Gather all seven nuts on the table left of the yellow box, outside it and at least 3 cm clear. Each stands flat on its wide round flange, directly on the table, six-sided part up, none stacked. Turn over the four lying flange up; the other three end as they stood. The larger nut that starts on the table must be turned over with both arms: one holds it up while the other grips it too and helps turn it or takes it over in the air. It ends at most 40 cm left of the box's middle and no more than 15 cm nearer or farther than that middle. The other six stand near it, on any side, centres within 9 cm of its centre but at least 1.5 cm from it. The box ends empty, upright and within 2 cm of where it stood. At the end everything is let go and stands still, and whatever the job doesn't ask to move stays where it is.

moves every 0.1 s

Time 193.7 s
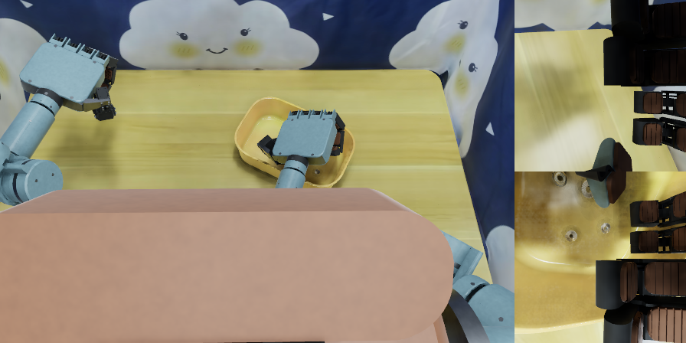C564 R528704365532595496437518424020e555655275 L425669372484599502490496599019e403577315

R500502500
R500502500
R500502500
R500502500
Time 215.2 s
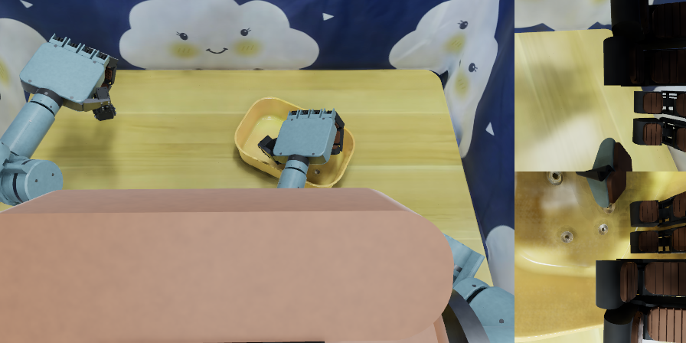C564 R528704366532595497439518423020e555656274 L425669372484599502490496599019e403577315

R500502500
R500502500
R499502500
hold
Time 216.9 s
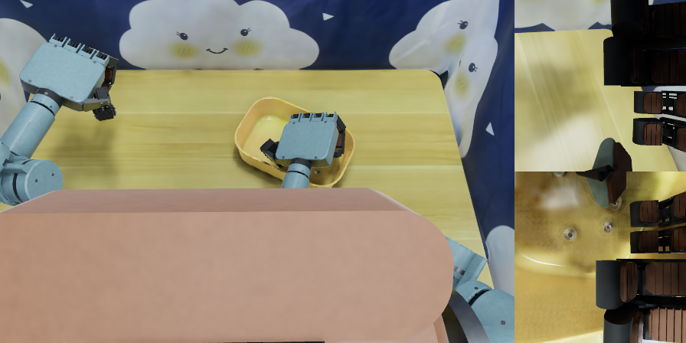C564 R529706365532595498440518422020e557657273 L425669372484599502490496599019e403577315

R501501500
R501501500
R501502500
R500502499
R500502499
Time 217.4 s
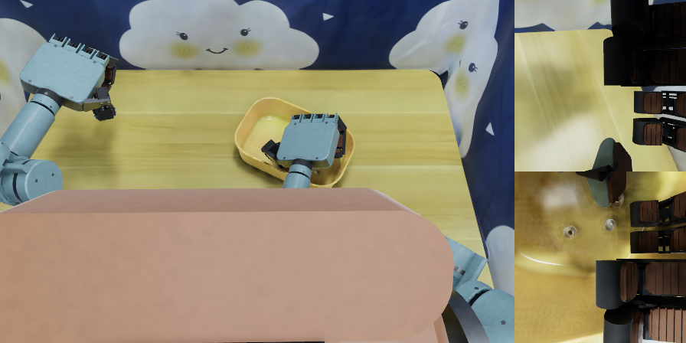C564 R530707365532595497440518422020e557657273 L425669372484599502490496599019e403577315

R500502500
R500502500
hold
R501501500
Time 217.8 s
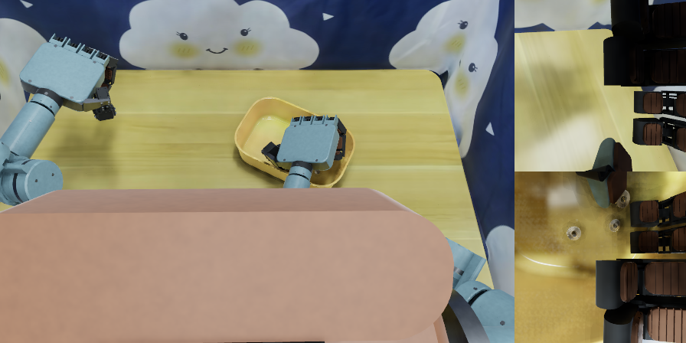C564 R530708365532595497440518422020e556657273 L425669372484599502490496599019e403577315

R500502500
R500500500
R500500500
hold
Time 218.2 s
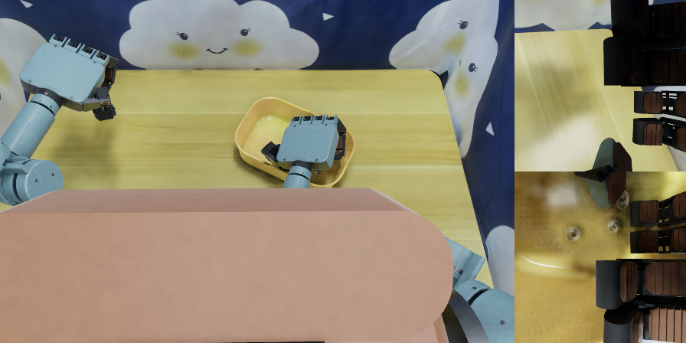C564 R530708365532595497440518422020e556657273 L425669372484599502490496599019e403577315

hold
hold
hold
R501500500
R502499499
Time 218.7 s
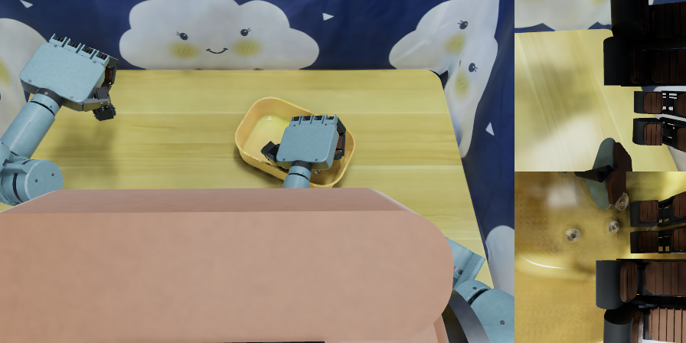C564 R530708365532595498440518422020e556657273 L425669372484599502490496599019e403577315

R502499499
R502500500
hold
hold
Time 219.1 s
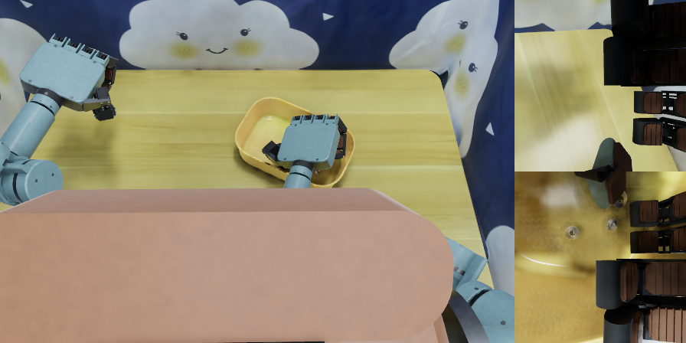C564 R530708365532595498440518422020e557657273 L425669372484599502490496599019e403577315

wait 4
R500501500500500500496
R500502500
R500502500
R500502500
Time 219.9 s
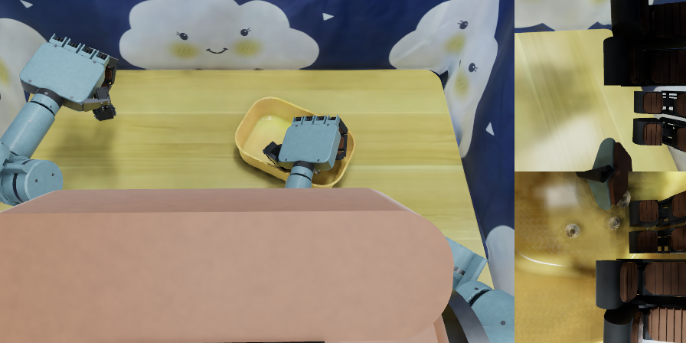C564 R531708365532595498440518422017e557657273 L425669372484599502490496599019e403577315

R500502499
R500503499
hold
hold
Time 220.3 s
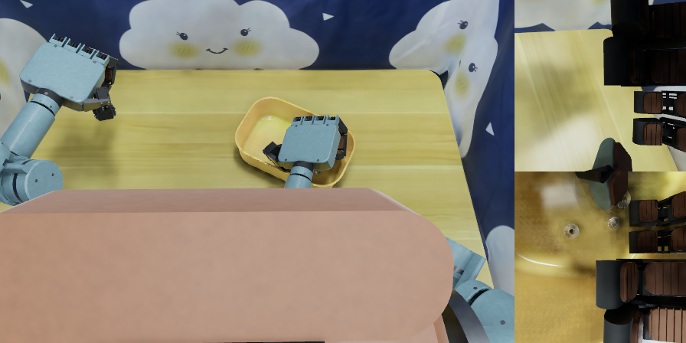C564 R531709366532595498440519422016e557657273 L425669372484599502490496599019e403577315

hold
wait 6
R500502500500500500492
R500503500500500500492
hold
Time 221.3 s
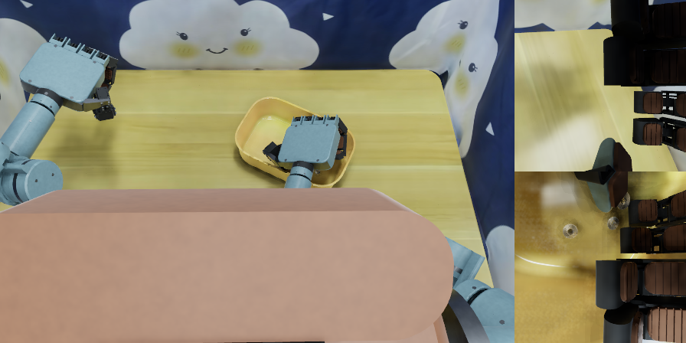C564 R531709366533594498440520422008e556657273 L425669372484599502490496599019e403577315

hold
R500499500
R500496500
R499496499
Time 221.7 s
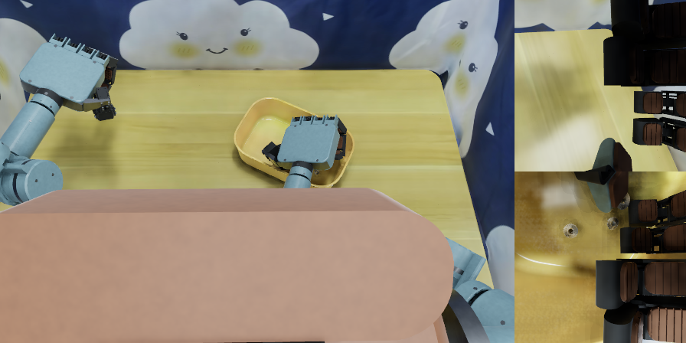C564 R530708365532595498440519422008e557657273 L425669372484599502490496599019e403577315

R500495500
R500494500
R500494500
R500497500
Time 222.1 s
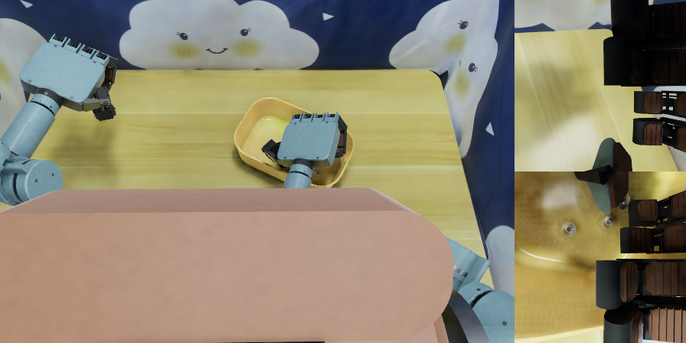C564 R530706365532595498441518422008e558658273 L425669372484599502490496599019e403577315

hold
hold
hold
R500498500 L503498499501500497500
R500496500 L506495499502500495500
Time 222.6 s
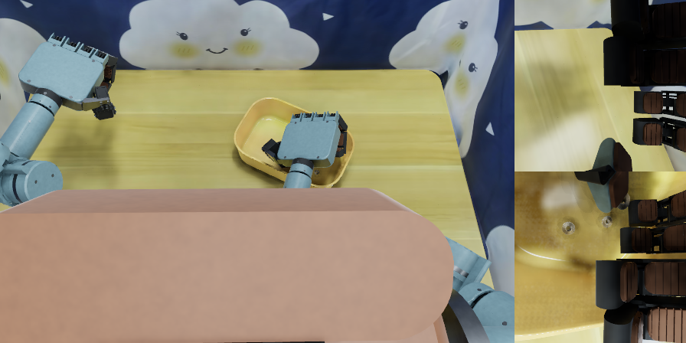C564 R530705365532595498440518422008e559658272 L426668372487599504490495599019e403577315

R500496500 L507495498502501495500
R500498500 L505497499501501497500
R500497500 L504498499501500497500
R500496500 L506495498502500496500
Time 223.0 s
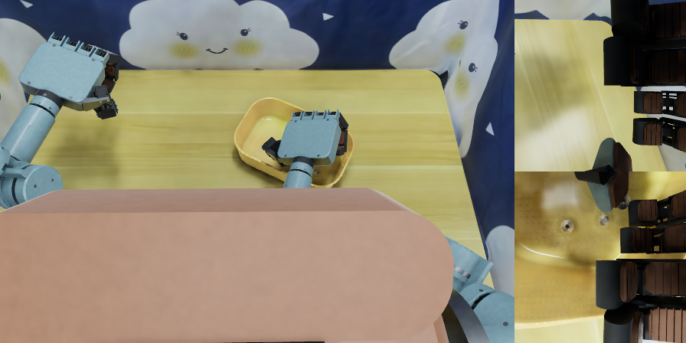C564 R530704365532595498441518422008e559659272 L429666372492600506490493599019e402579316

R500496500 L507495498502500495500
R500497500 L505497499501500497500
R500497500 L504497499501501497500
R500496500 L507495499502501495500
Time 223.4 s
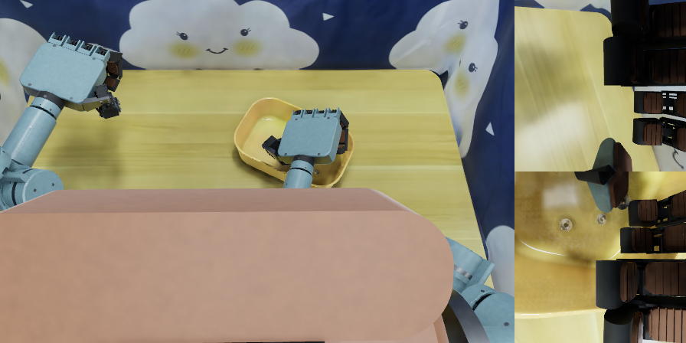C564 R530702365532595498441518422008e560659272 L431664371498600509490491599019e402580316

R500496500 L507496498502500495500
R499497500 L505497498501500497500
R499495500 L503498499501500498500
R500492500 L504497499502500497500
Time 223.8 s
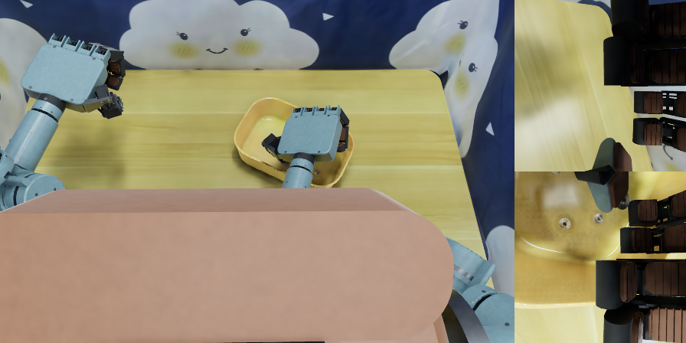C564 R530700365532595498441519422008e560659272 L433662371504599512490489599019e401581317

R500491500 L505497499501501497500
R500491500 L505497499501501497500
R500492500 L504497499502500497500
R500492500 L504497499501500497500
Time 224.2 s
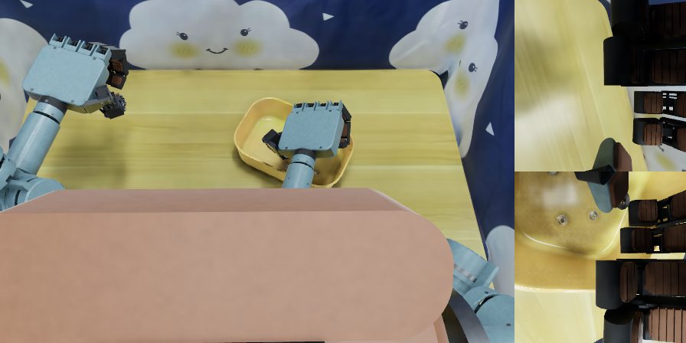C564 R530696365532595498441519422008e561660271 L435661370509599514490487599019e401583317

R499492500500500501500 L505497499501500496500
R499491500 L505496499502500496500e505503500
R499491500500500501500 L504497498501500497500e506502500
R499492500 L504498499501501498500
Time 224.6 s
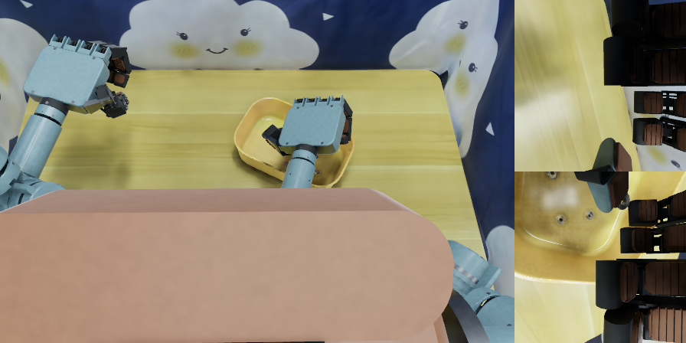C564 R530692365531595498440518422008e562660271 L437659370514598516489486598019e402584317

R499492500499500502500 L504497499501501497500
R498492500499501503500 L505497499501500497500
R497492500499501503500 L505497499502500497500
R497491500499500503500e503499505 L505496499502500496500
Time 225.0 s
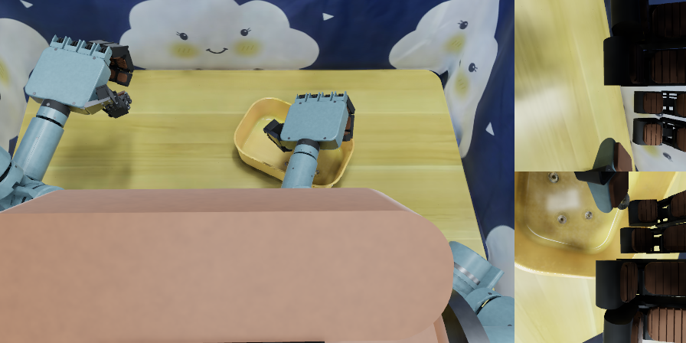C564 R530689365529596496439515422008e562660271 L439658369518597518489484598019e402585317

R498492500e504500505 L504497499501500497500
R497492501500500503500 L505497499501501497500
R495492500499501505500 L505497499501501497500
R495492500498501505500 L504497499501500497500
